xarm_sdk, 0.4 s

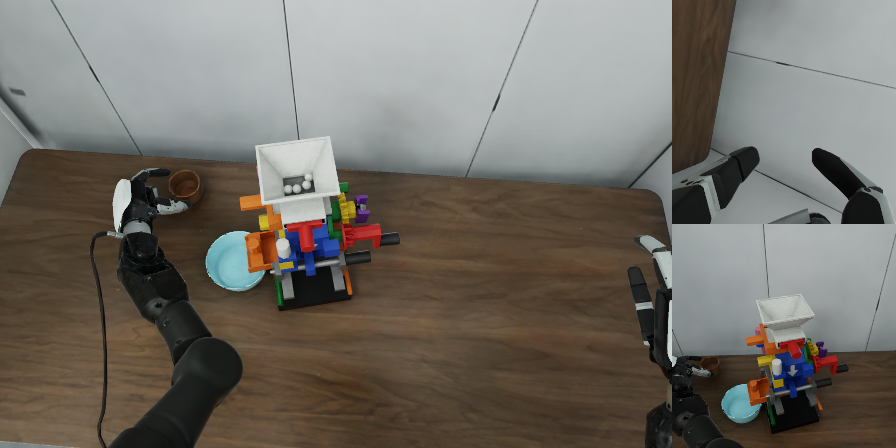R 392 -408 375, 90 11 -43, 39 24 89, 40, tips -7 126 182, -7 184 178, -16 123 108, -30 128 112, -51 130 118. L 620 309 54, 59 -66 -46, 77 63 7, 72, tips 53 115 170, 49 207 163, 39 129 100, 54 131 101, 76 130 103. Camera 102 -56 1005, 44 4 -90, 8 -100 0
right.set_servo_cartesian([392.5, -407.7, 374.7, 115.7, 10.0, 101.9])
right.set_gripper_position(348)
right.move_thumb(-6.5, 126.2, 181.8)
right.move_index(-6.8, 184.1, 177.9)
right.move_middle(-16.2, 122.8, 108.5)
right.move_ring(-29.8, 128.3, 112.1)
right.move_little(-51.0, 129.9, 118.1)
left.set_servo_cartesian([620.0, 309.4, 53.9, 170.9, 62.0, 121.2])
left.set_gripper_position(620)
left.move_thumb(53.1, 115.4, 170.2)
left.move_index(49.3, 206.9, 163.2)
left.move_middle(39.4, 128.6, 100.3)
left.move_ring(54.3, 130.8, 101.3)
left.move_little(76.0, 130.2, 103.0)

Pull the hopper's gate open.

right.set_servo_cartesian([392.5, -407.7, 375.0, 115.6, 10.0, 101.9])
right.set_gripper_position(387)
right.move_thumb(-6.1, 127.0, 181.7)
right.move_index(-6.8, 183.4, 177.8)
right.move_middle(-16.2, 122.9, 108.4)
left.set_servo_cartesian([609.2, 318.3, 56.8, 171.7, 61.8, 121.9])
left.set_gripper_position(682)
left.move_thumb(52.9, 116.3, 170.2)
